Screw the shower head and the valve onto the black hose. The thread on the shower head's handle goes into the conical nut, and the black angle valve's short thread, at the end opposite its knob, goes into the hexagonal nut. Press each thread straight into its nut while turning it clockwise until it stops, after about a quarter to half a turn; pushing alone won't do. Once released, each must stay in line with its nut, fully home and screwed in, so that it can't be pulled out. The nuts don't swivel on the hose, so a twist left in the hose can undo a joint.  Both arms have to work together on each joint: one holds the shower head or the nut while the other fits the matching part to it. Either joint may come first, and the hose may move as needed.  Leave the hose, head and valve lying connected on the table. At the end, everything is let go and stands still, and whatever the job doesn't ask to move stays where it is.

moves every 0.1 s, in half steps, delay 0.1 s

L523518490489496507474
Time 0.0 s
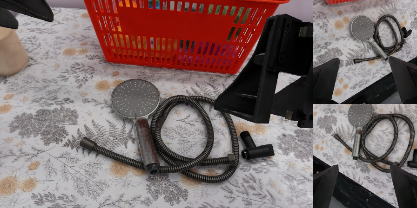C551 R531560300452557567587542527088 L455546327554563555584461462089

L547534482477492512474
L552540478473492514481
L552552478467486517500
L545556482463478519500
L539548485469478517500
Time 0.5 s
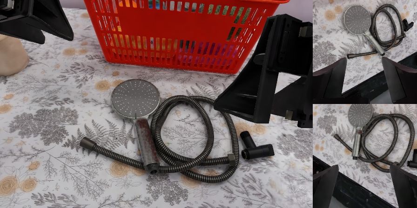C551 R531560300452557567587542527088 L464552323550573547586463466063

L545550482467478519500
L543548484469476519500
L539538489473478518500
L545540486471480518500
L545538490473478518500
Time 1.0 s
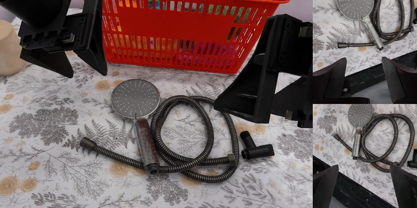C551 R531560300452557567587542527088 L474564318536588531593469480063

L542530492477480514500
L543540486473480516500
L543544486471480516500
L539536491475482516500
L541546489473482516500
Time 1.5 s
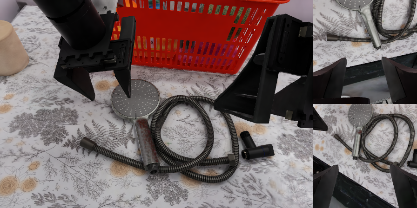C551 R531560300452557567587542527088 L483575314524596516597477492063

L539552487471482518500
L533544489475484516500
L531552489473484516500
L525550490473484516500
L523548490475484514500
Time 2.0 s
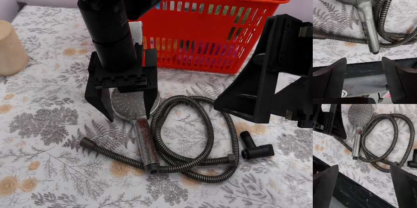C551 R531560300452557567587542527088 L489587312512599500599488502063

L519530492481490512500
L515522491483492509500
L513514493485492507500
L511516493484492505500
L507518491485494507500
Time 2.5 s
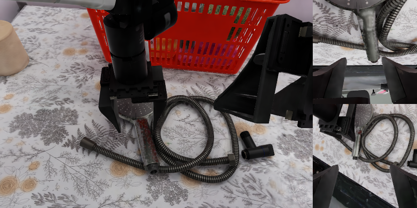C551 R531560300452557567587542527088 L492596312505599490600495509063

L507514491487494507500
L507510493488494505500
L507508493488494505500
L507508493488496505500
L507508493488496505500
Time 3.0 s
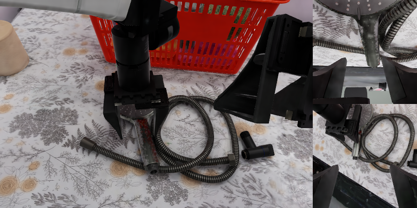C551 R531560300452557567587542527088 L492600311503599484599499511063

L505502494490496505500
L503494494492496503500
L503490494494496502500
L504488496
L502488496
L502488496
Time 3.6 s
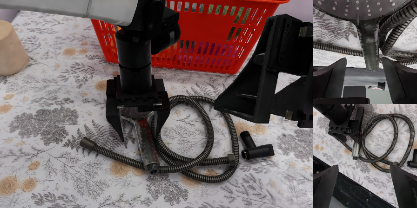C551 R531560300452557567587542527088 L493602311502598482599501512063

L502490496
L499496494
L498500494
L498502496
hold
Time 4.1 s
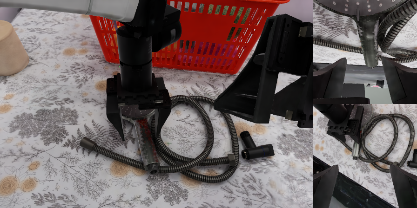C551 R531560300452557567587542527088 L493601310501598480599502514063

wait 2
L498502502502502498500
L496504504
L495514506504502496500
L495522508
L495532506
L493536507
L493538507
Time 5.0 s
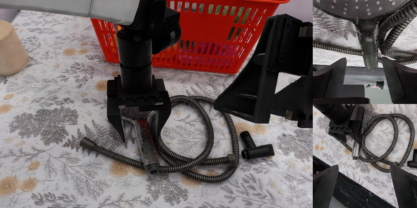C551 R531560300452557567587542527088 L493603311502598480599501514063

L492530505
L492524505
L490516503
L490514503
L490514501500502500472
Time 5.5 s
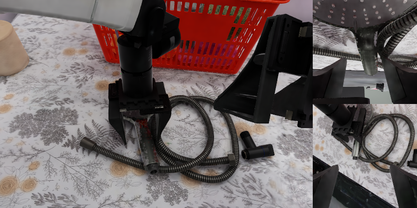C551 R531560300452557567587542527088 L494605311502598481599500514063

L490512501500502500472
L490510501500502500479
L492506503
L492504503
L494502501
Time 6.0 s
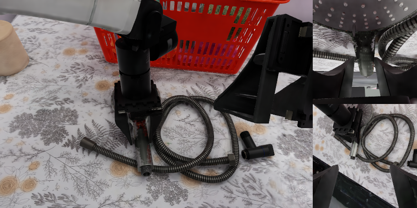C551 R531560300452557567587542527088 L493607311503598480599499513036

hold
L498504500
L498510502
L498516502
L498520502
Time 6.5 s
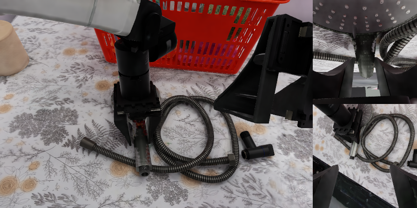C551 R531560300452557567587542527088 L493608311503598481599499513036

L500522504
L500518504
L502512504
L502506504
L502504502
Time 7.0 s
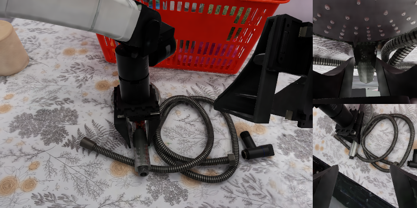C551 R531560300452557567587542527088 L492610311503598481599500512036

L502504502
L500504502
hold
hold
L500502500500498500464
L500500500500498500464
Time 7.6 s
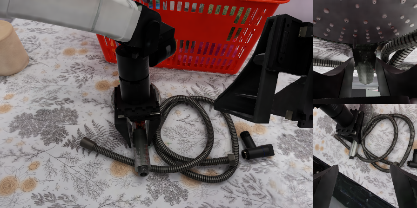C551 R531560300452557567587542527088 L493611311503598481599500512033

L500500500498498500470
L500500500498498500470
L500500500498498500470
R500500500500500500460 L490476501
R498500500500500500460 L482454502
R484508501502494498460 L464438503498490504490
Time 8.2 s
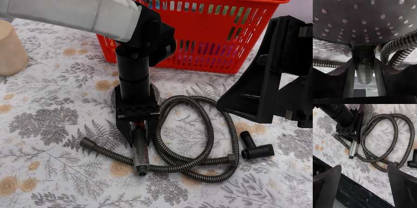C551 R531560300452557567587542527064 L492611312503598481599500513031

R470514503504490496487 L454422504499486506490
R446526507507482493491 L446416507501476508490
R424534508513474491500 L443412509503470510490
R433528510515478493500 L456422508505472508490
R431526516519476492500 L454434506503470510490
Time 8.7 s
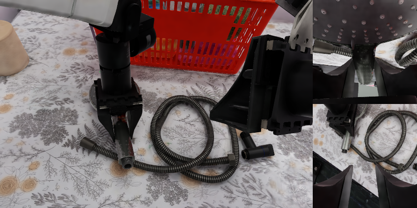C551 R524565300448559561585539535038 L482605313499597475597507525031

R427520520522476494500 L450442502501468512490
R431516520522478494500 L454448502501470512490
R425524518521476492500 L446450503501466514490
R423526518522474494500 L442452499501464514490
R431522518522476494500 L447456494501468514490
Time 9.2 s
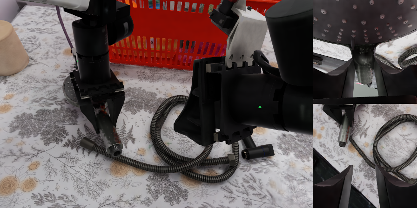C551 R512572301442559556580532550038 L474601315497596473589515542031

R427526518522474494500 L441460493499466516490
R421524517522472496500 L437462493499464516490
R425516514520474498500 L445466493499470514490
R417518513520470498500 L439468493497466516490
R411510516522468500500 L437468493498466518490
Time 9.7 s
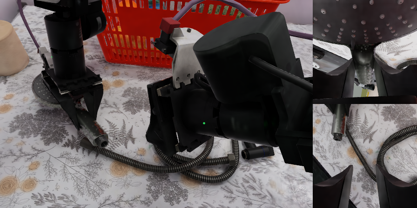C551 R501582303439561551575522563038 L463600316495595469577523559031

R413498515522470502500 L447470490499470516490
R407500518522468502500 L441472491498468518490
R405502516522466502500 L439472491498466518490
R411498518520468504500 L445472491498470518490
R413510515520466502500 L441476489498468518490
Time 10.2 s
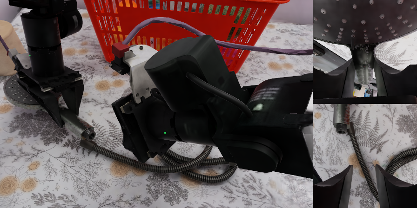C551 R489591305435562544565513575038 L453600318494594465561531573031

R419510513520468502500 L445478489496468518490
R419508515520468504500 L447480488496470518490
R433498510517474507500 L461478487497478514490
R441494509515478507500 L469482487497482514490
R447488511515480507500 L475486484495486512490
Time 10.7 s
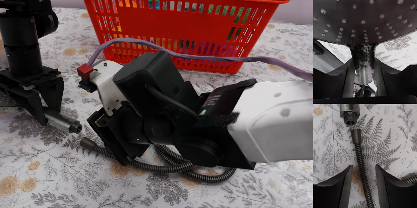C551 R480599306432563538553507584038 L444601319494593462545536582031

R445490511515480507500 L475486486495484512490
R451494508513482507500 L475488486495486512490
R456494506510484505500 L479488486495488510490
R458490504511484507500 L483490485495490510490
R456486506511486507500 L483490485495490510490
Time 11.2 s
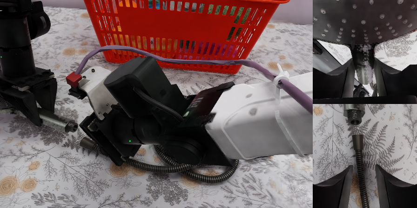C551 R476602308430563535547503588038 L440602319494592461537538585031

R456486506509486507500 L483492485495490510490
R458488506509486507500 L483492487495490510490
R462486503509488507500 L485492489495494508490
R468484501507490507500 L489490489497496508490
R470480501507492507500 L493490489497498506490
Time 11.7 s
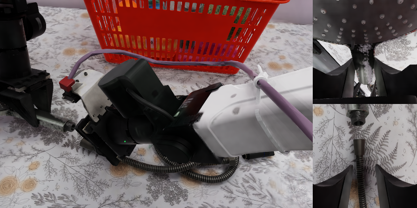C551 R474604309429563533543501590037 L438602319494592460532539586031

R470478501507492507500 L493490489497498506490
R470478503507494507500 L495490488497498506490
R472478502505494508500 L495490490497498506490
R476480500505494508500 L495490490496500504490
R486488499502496506500 L497488490
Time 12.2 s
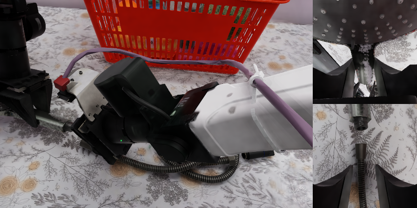C551 R471602309428561533541500591037 L438602319493591460530540587031

R494496501 L497490490
L499490494
L500492498
L502494500
L502496502
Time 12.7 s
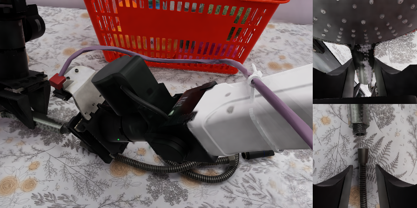C551 R470601309426559532540500592037 L437602317492590458530543585031

L502496504
L500496504
L500496504
L500496504
L502496504
L502498504
L500498504
hold
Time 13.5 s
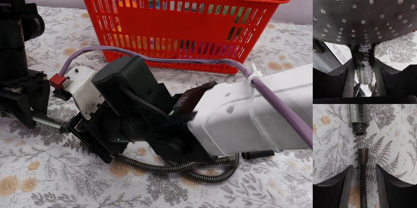C551 R470601309426559532540500592037 L437601317492590458530542585031

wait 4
R488512503
R472524506502502502500
R467536509
R466544507
R476532504502502504500
R480514506502502506500
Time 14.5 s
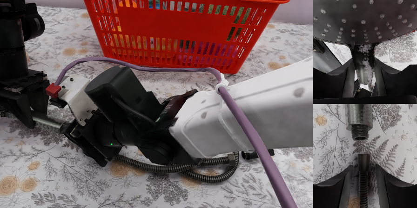C551 R466608309426560531539500592037 L437601317492590458530542586031

R486500505502504506500
R492500503
R496500500
hold
hold
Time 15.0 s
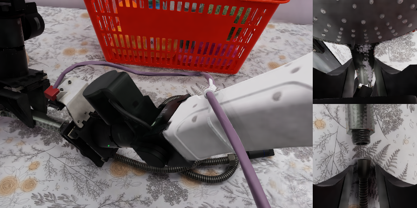C551 R464609310425558531539500592037 L437601317492591458530542586031

hold
hold
hold
R502502502502500500462
R502502500502500500462
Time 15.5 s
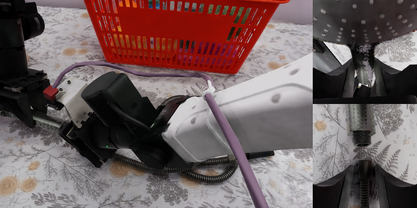C551 R464609310425558533540501592031 L437601317492591459530542586031

R502502500500500500475
R502502500500500500476
R502502498500498500476
R502502498500498500476
R502498498504498498490
R504492498506498498490
R504486498517498493490
R506482498529498488490
R508478497541498481490
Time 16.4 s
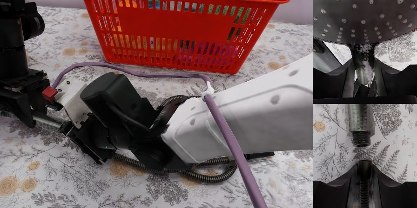C551 R464609310426557535540497591024 L437601317492591459530542586031

R510472499548498478490
R512468501554498475490
R516464503556498475490
R518460504558498475490
R521458508560498475490
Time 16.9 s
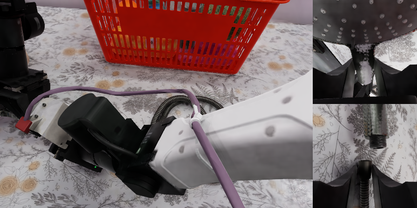C551 R463608309432556547536469588024 L437601317492591459530542586031

R521454512560500475490
R519450516562500477490
R520446520564502477490
R520448520564502477490
R522454518564504475490
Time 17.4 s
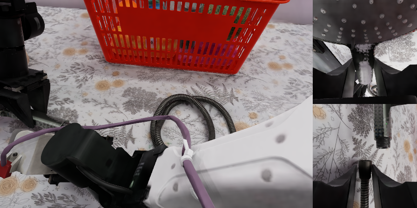C551 R463604307436547561527440575024 L437601317492591459530542586031

R522460518564504473490
R523468516564504471490
R523474516564504469490
R521476516563506467490
R515472517564506469490
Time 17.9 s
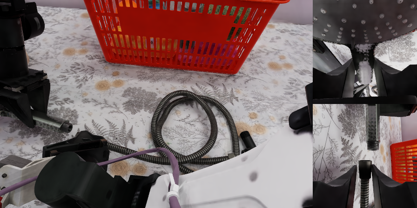C551 R463600307439532573517416551024 L437601317492591459530542586031

R515474515550506476490
R515474513535506483490
R517474511521506488490
R515478511515506491490
R515486507511504491490
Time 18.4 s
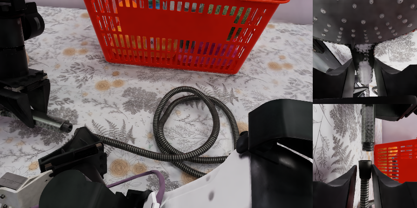C551 R463598308442521579510406533024 L437601317492591459530542586031

R515490507509504491490
R514494505505504492490
R510496503503502494490
R506496503
R504496502
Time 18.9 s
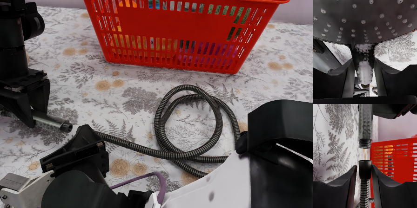C551 R465597309444520580507404529024 L437601317492591459530542586031

R502494502
R500494502
R500494502
R500494502
R500494500
R500494500
R500494500
R500494500
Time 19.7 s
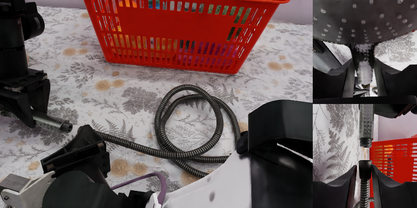C551 R465597309444521580506404528024 L437601318492591459530542586031

hold
hold
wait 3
L507498493500496500490
L513496489500494500490
L517496485500492500490
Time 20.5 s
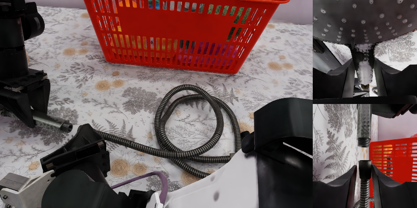C551 R465596309444520580506404529024 L437601318492591459530542586031

L520494480500488500490
L516494481500490500490
L512496479498492500490
L506498481498494502490
L506500479496494502490
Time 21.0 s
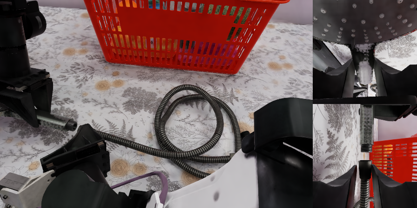C551 R465596309444520580506404529024 L440600317494591460528540587031

L504500480496494502490
L504500482496496502490
L504498482
L506498479
L508498481
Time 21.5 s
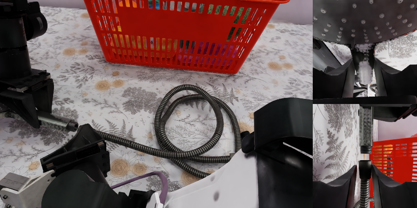C551 R465596309444520580506404529024 L440600317494591459527541587031

L511498487
L511498491
L509500491
L509500491
L507500491
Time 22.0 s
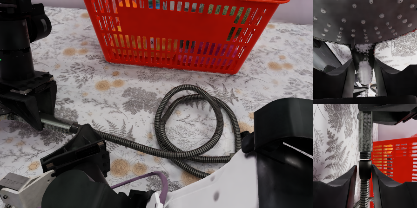C551 R465596309444520580506404529024 L442600315494591459527541587031

L507500491
L505500492
L503500494
L501500494
L501500494
L501500494
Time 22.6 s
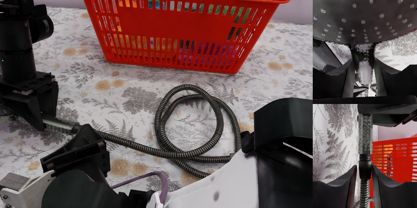C551 R465596309444520580506404529024 L443600315494591458526542587031

L502500496
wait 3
L506500498
L512500495
L518500495
L518500495
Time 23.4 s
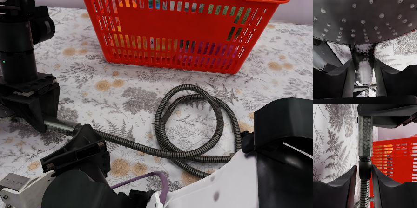C551 R465596309444521580506404529024 L444600314494591458526542587031

L512500495
R496498500 L510500495
R494496499484498505490 L510500497504500496490
R494496499471498508490 L510500497509500493490
R494496499457498510490 L510500499513502491490
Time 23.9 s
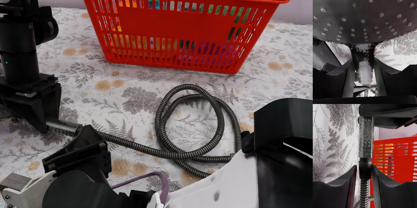C551 R466597309445523580506405531024 L445601314492591459524542588031

R492494499449498512490 L508498503517500491490
R490496501445498513490 L507498507519502490490
R490500501443498513490 L506502505517502491490
R490502497441498513490 L504502506517502491490
R490502497441498513490 L504502504515502491490
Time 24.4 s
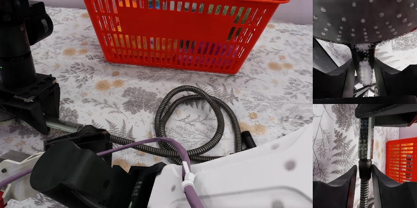C551 R466597309442540571511418556024 L445600314495595470525531592031

R490500495439498513490 L504502504515502489490
R489498493439498513490 L504500504515502489490
R489498493439498515490 L504500502515504489490
R491498491439498515490 L506498501515504489490
R491498491439498515490 L506498501517504489490
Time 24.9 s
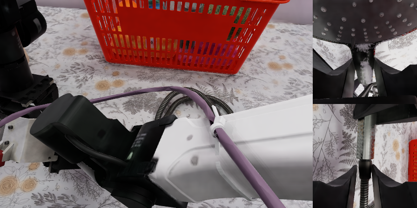C551 R466597309439558555516441579024 L445601314497598480525520595031

R491496491439498513490 L506498503517504487490
R491496491439498513490 L506498503517506487490
R491496491439498513490 L506498503515506487490
R493498491441498513490 L508498503515508489490
R491500491441498513490 L506500505517508489490
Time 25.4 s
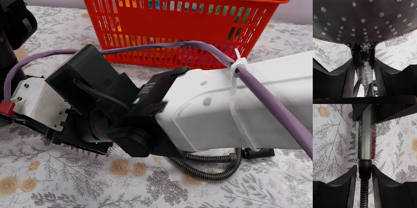C551 R466597309435568534519472594024 L446600314501600491524508597031

R487502491441498513490 L504502506517508491490
R485506493439498513490 L501502508519508490490
R484508495439500513490 L501504510519510492490
R484506495439500515490 L501504512519510490490
R486506495457500512490 L497502514515512493490
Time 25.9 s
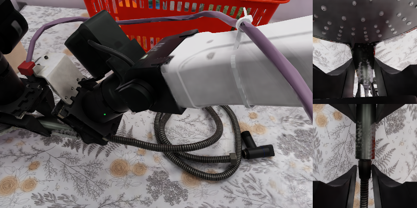C551 R467596309431571511520504598024 L446600313504600501523498597031

R488506495475500508490 L491502517511512493490
R488504497486500503490 L492500519508512495490
R488506499492500503490 L486500521508512497490
R490508499492500501490 L482500522508512497490
R492510499492500501490 L482500524508512499490
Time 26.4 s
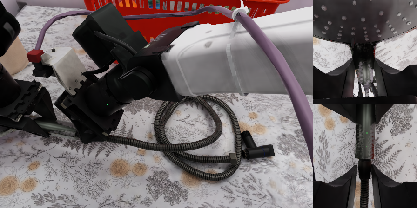C551 R466596308428569504520515597023 L445600313508600503523495597031

R492512499492500499490 L484502521508512501490
R496514498492500499490 L486502521508512501490
R496514498492500499490 L488502521508510501490
R498512498494500499490 L490502521508510501490
R502512496494502499490 L492502521508512501490
